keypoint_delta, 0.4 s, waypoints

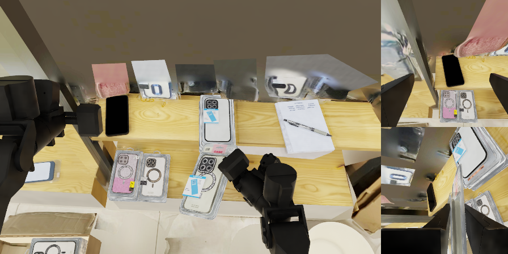R 85 704 292, -48 41 77, 46 87 -18, 11. L -272 557 358, 3 64 77, 100 1 -4, 86. Camera 1100, -1 87 49, 100 1 0

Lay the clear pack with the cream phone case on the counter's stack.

R511534618585476540567460541 L500500500
